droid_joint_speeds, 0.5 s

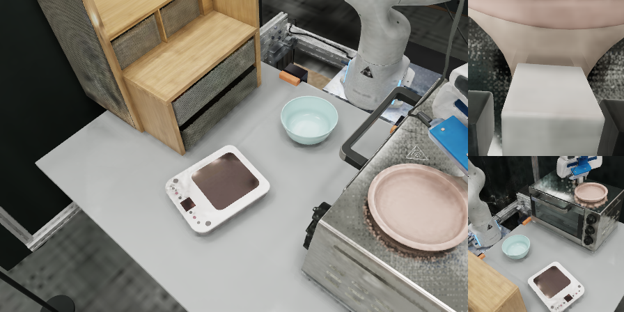R joints 33 -6 5 -126 1 119 110, 401 314 251, 0 0 -100, -46 -89 0, 32. Camera 828 285 715, -42 -44 -79, -64 76 -8

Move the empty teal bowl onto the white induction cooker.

[-0.04, -0.27, -0.14, -0.11, 0.10, -0.14, -0.58, 0.60]
